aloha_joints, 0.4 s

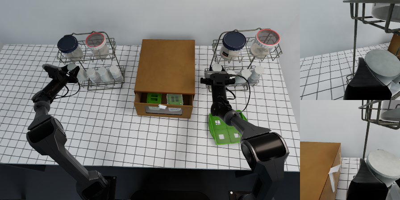R joints 21 112 -64 29 -43 -18, 540 -180 188, 100 1 -10, 1 -100 0, 41. L joints 37 123 -86 82 -56 -61, 519 510 194, 94 -26 -21, -27 -96 1, 41. Camera 1 7 915, 44 12 -89, 10 -99 -9
[0.643, 2.154, -1.508, 1.432, -0.969, -1.071, 0.41, 0.359, 1.961, -1.121, 0.498, -0.746, -0.314, 0.41]

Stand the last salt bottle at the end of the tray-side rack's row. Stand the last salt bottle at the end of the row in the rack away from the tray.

[0.640, 2.235, -1.484, 1.379, -0.990, -0.938, 0.00, 0.339, 2.075, -1.113, 0.425, -0.860, -0.223, 0.00]
